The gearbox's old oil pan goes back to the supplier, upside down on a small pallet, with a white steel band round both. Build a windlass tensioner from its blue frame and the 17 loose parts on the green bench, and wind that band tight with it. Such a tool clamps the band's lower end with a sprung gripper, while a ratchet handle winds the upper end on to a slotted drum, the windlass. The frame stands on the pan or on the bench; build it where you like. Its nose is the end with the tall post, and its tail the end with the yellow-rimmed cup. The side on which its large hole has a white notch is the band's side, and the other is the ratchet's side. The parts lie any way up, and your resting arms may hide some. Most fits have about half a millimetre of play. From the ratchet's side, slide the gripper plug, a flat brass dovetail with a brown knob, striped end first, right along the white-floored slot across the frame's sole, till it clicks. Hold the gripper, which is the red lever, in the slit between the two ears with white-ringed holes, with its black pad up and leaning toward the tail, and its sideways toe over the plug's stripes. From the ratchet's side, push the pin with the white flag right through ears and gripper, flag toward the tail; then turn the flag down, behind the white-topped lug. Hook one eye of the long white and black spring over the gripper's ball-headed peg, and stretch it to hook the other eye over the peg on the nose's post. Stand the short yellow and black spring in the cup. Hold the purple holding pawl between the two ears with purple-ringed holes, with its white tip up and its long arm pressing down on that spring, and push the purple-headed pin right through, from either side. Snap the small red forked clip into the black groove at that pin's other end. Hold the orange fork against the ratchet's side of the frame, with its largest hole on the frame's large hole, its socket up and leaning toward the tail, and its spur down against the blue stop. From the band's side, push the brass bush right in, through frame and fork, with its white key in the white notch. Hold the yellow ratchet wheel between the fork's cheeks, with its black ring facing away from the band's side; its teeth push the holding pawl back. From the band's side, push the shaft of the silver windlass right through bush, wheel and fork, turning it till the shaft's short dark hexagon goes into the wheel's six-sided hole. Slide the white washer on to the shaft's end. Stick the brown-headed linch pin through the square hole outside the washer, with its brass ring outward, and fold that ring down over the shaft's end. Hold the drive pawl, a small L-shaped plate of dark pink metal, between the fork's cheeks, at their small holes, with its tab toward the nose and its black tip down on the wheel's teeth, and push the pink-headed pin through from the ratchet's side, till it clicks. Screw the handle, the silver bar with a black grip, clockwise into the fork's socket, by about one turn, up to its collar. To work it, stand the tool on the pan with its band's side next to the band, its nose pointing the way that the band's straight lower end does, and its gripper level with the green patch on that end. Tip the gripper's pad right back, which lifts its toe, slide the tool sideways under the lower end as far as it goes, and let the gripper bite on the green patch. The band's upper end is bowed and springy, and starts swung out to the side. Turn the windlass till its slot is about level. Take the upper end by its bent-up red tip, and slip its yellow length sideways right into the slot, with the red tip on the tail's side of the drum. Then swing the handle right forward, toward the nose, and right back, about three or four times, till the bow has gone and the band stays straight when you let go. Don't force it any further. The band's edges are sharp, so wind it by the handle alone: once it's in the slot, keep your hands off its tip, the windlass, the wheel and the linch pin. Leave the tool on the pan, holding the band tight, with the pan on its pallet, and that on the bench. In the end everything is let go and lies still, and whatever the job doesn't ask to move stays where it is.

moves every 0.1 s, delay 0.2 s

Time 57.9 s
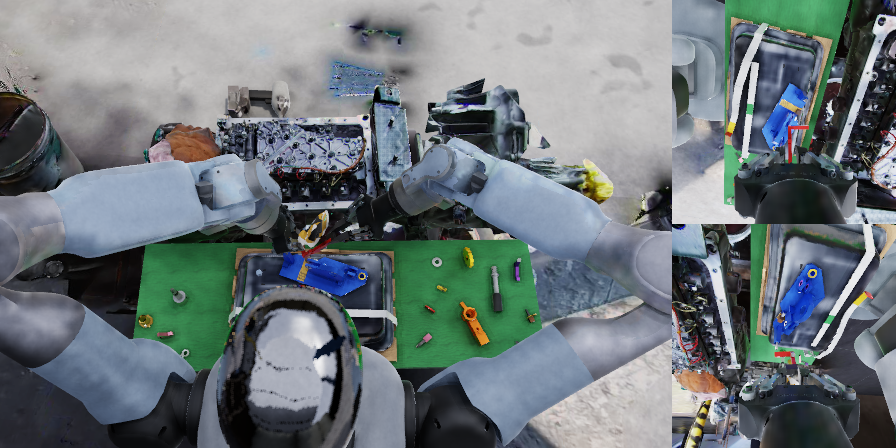C567 R499741346430570486518499402017e613658297 L486738341538592506482501598016e400618292

R486480521497507507490 L510499501502500492500
R487481523498508507490 L510500500501500492500
R489482523497508507490 L509509500499500496500
R488479525496509507490 L508517500
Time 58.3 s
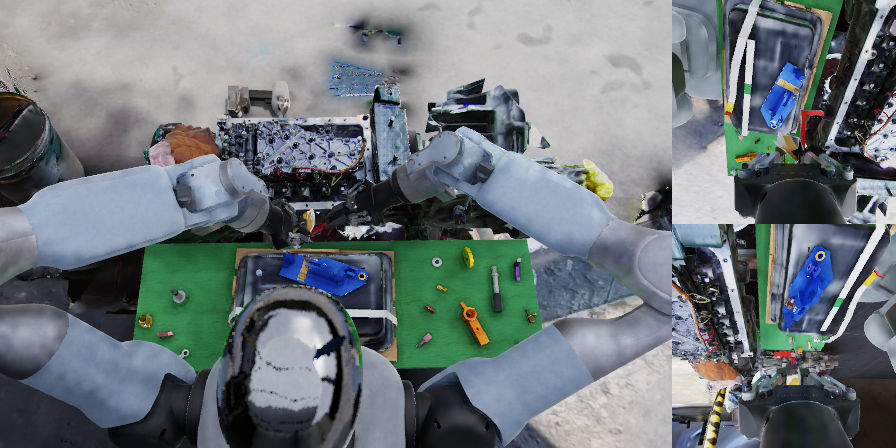C567 R495734353424564491510497401017e612658298 L490735342549587509483499598016e395619290

R488478529496510507490 L509519500
R493487517498505505490 L506512500
R495488518498506504490 L502505499
R492483524496509506490
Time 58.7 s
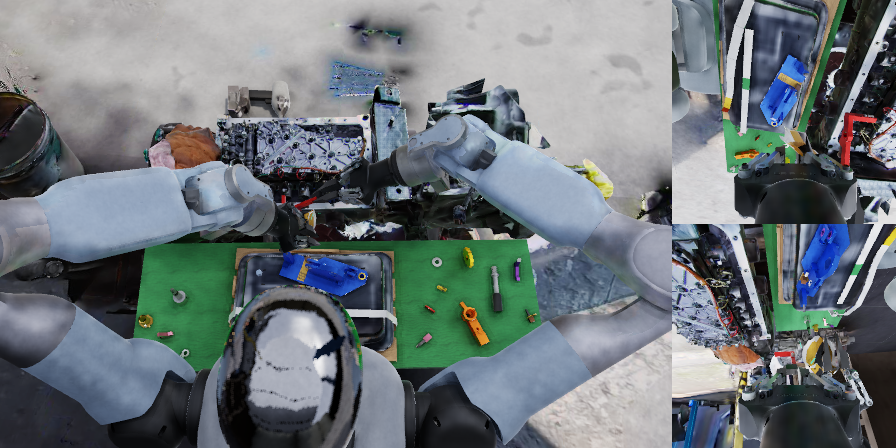C567 R491726362417556497499492400017e611659300 L493741342549587509482500598016e396620294

R491479529496510507490
R493482529495510507490
R494481531495511507490
R496483529495510506490
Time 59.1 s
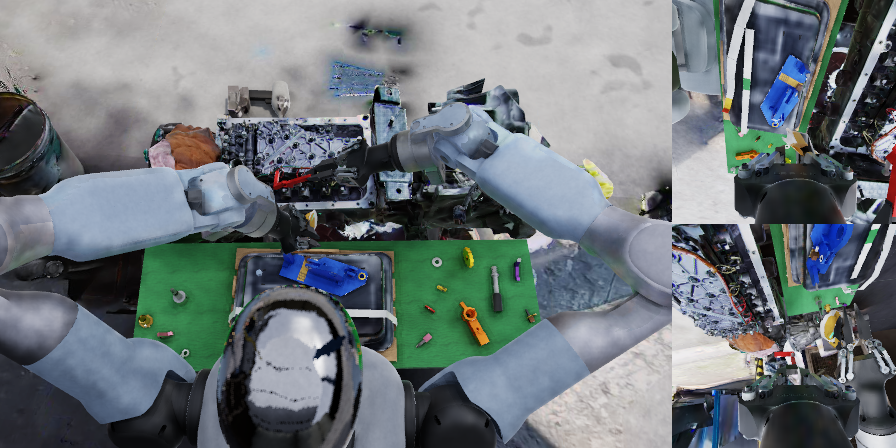C567 R487719373412548505486485402017e611659302 L493741342549587508482500598016e397621295

R498484529495510505490
R499484531494511506490
R499486527495510505490
R501489528494511505490
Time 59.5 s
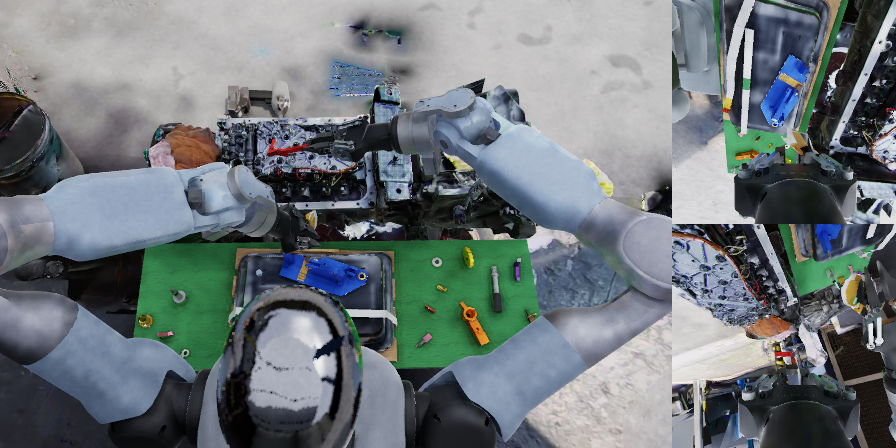C567 R486711385410541516473475407017e609660304 L493741342549587508482500598016e397621295

R502487531493512506490
R502491524495509504490
R504492525494510504490
R506491530491513505490
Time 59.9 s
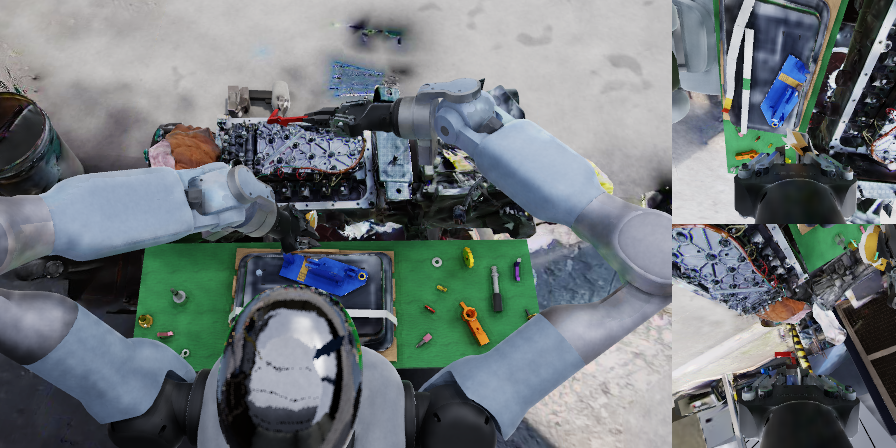C567 R487707396411536526461465415017e608661306 L493741342549587508482500598016e397621295

R505494522494509503490
R506495521494509503490
R509496528491513505490
R513498531489515505490
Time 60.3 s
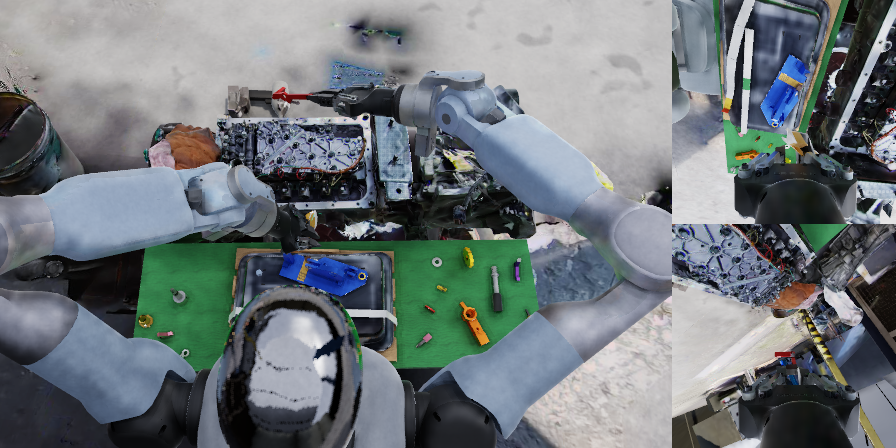C567 R489704407414535536450454427017e607661307 L493741342549587508482500598016e397621295

R514501528488515505490
R515504524488515504490
R515506521488514504490
R515508517488513504490
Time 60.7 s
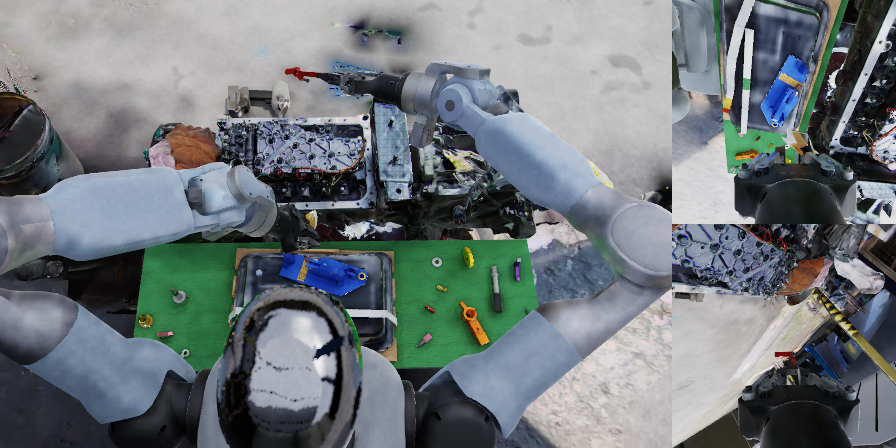C567 R496705419421536550440439449017e606661308 L493741342549587508482500598016e397621295

R516510516487514503490
R516514511486513503490
R516514508487513503490
R517515505486513503490
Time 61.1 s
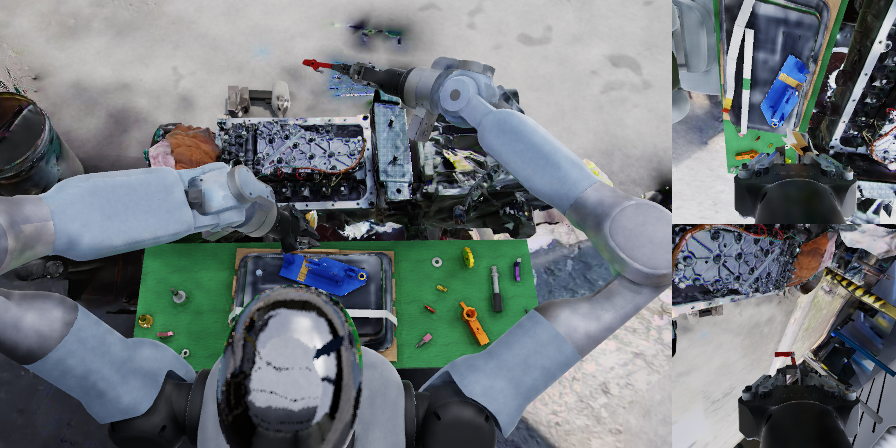C567 R502710425430543556435428475017e606661309 L493741342549587508482500598016e397621295

R516516501486512503490
R515518496486512503490
R514520492485512502490
R511520487484510502490
